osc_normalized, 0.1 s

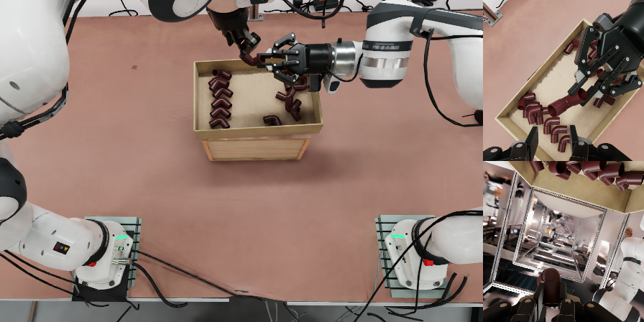R 428 -7 420, -1 100 1, -96 -1 -27, 22. L 419 52 486, 17 -9 -98, -71 -70 -5, 40. Camera -55 34 1047, 32 2 -95, -1 -100 -2

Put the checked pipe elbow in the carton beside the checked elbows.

[0.000, 0.000, 0.000, 0.000, 0.000, 0.000, 0.99, 0.000, 0.000, 0.000, 0.004, -0.002, 0.002, 0.09]
